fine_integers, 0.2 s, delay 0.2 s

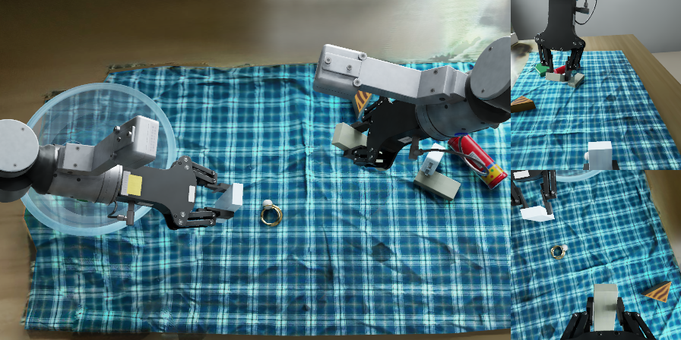R 446 -114 119, 17 46 -87, 95 -32 2, 27. L 393 60 84, -9 -85 -52, -100 10 0, 27. Camera 146 -8 865, 34 3 -94, -6 -100 -5
44644,-11370,11872,-22698,-16324,-6089,2723,39255,6037,8381,15052,-16575,8456,2727

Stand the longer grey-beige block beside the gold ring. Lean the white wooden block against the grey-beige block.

40275,-7344,10703,-17955,-15656,-8993,1598,39268,2981,5942,14865,-16094,8902,1564
